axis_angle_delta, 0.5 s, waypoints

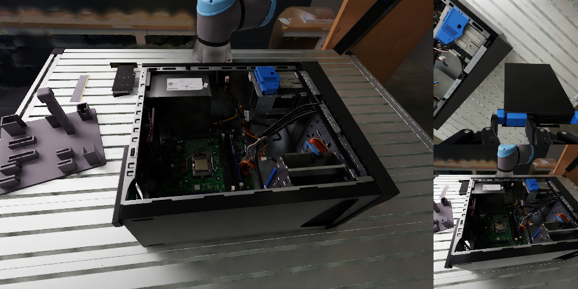R 326 281 358, 31 15 -94, -60 79 -7, 39. Camera 755 -111 474, -60 13 -79, 12 99 7

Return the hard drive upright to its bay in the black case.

position: 18.7 -17.3 -0.3; rotation: 0.24 -0.36 -0.90 33.4; gripper: 0.0
